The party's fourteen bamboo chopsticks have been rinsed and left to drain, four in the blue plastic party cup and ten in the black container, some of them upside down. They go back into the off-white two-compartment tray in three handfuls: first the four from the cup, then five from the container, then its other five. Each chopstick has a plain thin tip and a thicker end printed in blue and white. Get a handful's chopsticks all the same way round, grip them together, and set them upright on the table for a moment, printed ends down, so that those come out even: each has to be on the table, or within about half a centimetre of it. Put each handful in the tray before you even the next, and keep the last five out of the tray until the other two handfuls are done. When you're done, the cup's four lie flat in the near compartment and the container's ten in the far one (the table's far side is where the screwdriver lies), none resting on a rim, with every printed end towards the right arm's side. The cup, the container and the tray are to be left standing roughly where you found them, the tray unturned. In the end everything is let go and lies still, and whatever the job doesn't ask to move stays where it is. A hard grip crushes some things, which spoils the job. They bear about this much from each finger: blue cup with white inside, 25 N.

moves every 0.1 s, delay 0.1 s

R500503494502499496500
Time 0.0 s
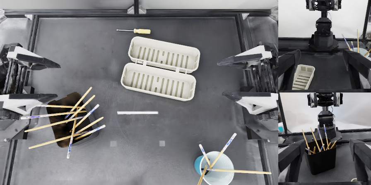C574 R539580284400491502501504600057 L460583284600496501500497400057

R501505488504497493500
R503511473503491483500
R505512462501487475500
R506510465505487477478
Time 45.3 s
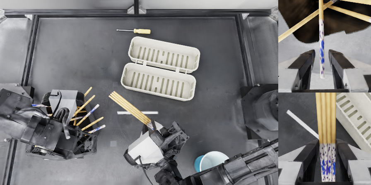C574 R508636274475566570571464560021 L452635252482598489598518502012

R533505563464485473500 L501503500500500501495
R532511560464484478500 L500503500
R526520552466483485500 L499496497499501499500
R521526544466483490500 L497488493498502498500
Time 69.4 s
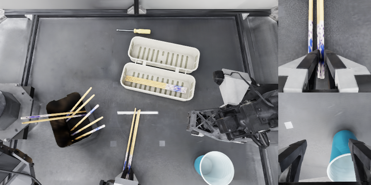C574 R547630265499600500598501482055 L492665237512573567598501481005

L501496500
L500498500
hold
hold
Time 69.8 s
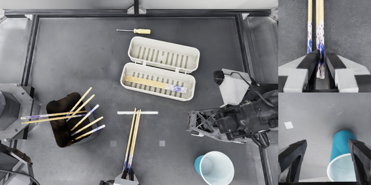C574 R547630265499600500598501482055 L492663237512574566598500481005

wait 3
L502500500
L503501500
L503500499
L501502500
L500506501
L500510501
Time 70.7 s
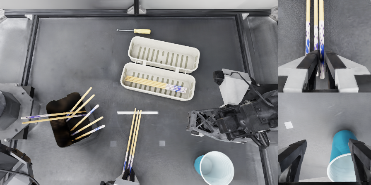C574 R547630265499600500598501482055 L493662237513574566598499482005

L500509501
L499510501
L499509502501500501514
L499508502501500501514
L499509502501500501510
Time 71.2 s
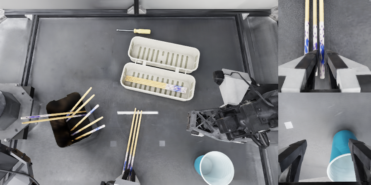C574 R547630265499600500598501482055 L493662236514574566598499481012

L498509502
L499497501
L500485501500501501500
L496472506501509507500
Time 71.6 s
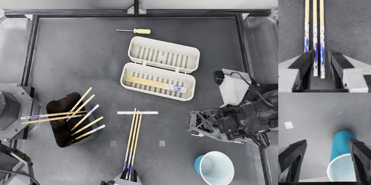C574 R547630265499600500598501482055 L493663237513574566598500481017

L494461510501516513500
L489455515501529523500
L485455517501539530500
L482458520501545532500
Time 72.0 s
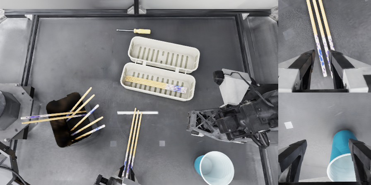C574 R547630265499600500598501482055 L490652240514575564586522455017

L479460521501547533500
L477462522502548532500
L476466524502548531500
L475468525502550530500
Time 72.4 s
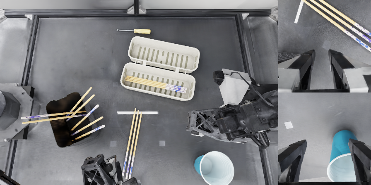C574 R547630265499600500598501482055 L483638246518580557527552419017

L476470526502550529500
L476473527502551527500
L475475529502551526500
L477479530503552524500
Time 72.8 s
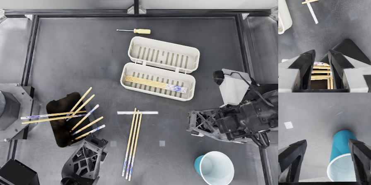C574 R547630265499600500598501482055 L474628255521585548452552429017

L477481531504552523500
L480485530504552521500
L482489530504551520500
L485493528505551518500
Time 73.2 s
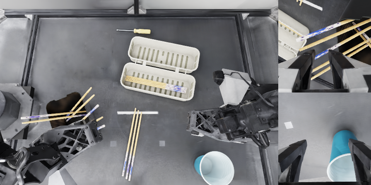C574 R547630265499600500598501482055 L466620266525589538407532485017

L487496526505551517500
L490499521505552515500
L492501517505552513500
L497504507505551510500
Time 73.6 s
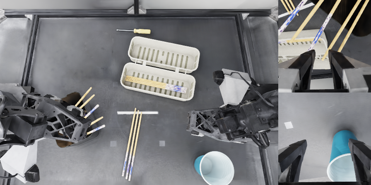C574 R547630265499600500598501482055 L462616276528592528415511552017

L501506499504550509500
L503507495503539507500
L502507496501526505500
L501507497500513503500
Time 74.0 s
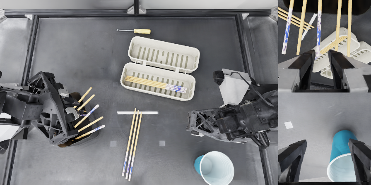C574 R547630265499600500598501482055 L462616277533593517457499590017

L501506498499504502500
L501507498
L500506499
L500506498
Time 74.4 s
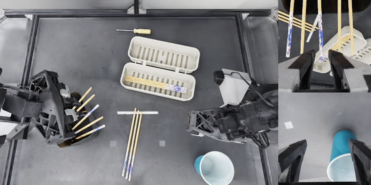C574 R547630265499600500598501482055 L462616276533593515464498593017

L501506499
L501506500
L500506499
L500503500
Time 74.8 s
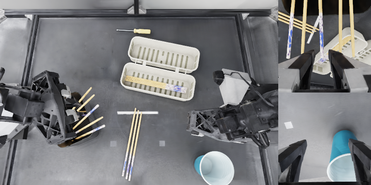C574 R547630265499600500598501482055 L462617276532594514464499593017

hold
hold
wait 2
L507510502500499501500
L514520504500497503500
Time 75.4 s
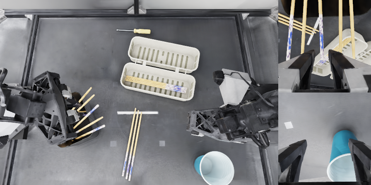C574 R547630265499600500598501482055 L463618276531594514464498593017

L516529506499497502500
L516531506
L511524505
L506516503
